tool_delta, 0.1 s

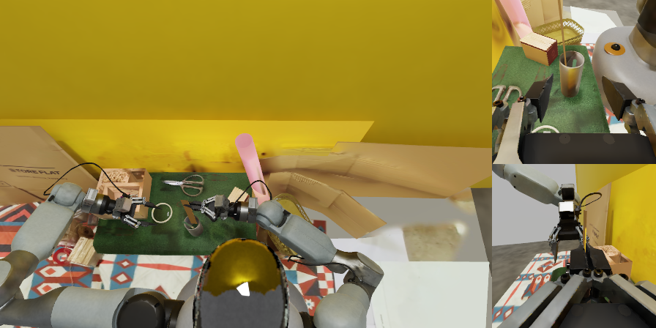R -196 983 297, -99 -9 9, 9 8 99, 2. L -313 1060 275, 89 45 -10, -9 -3 -100, 59. Camera 1261, 1 91 42, 100 -1 0

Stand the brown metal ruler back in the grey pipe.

R470505497500500502498 L500500500500500500501
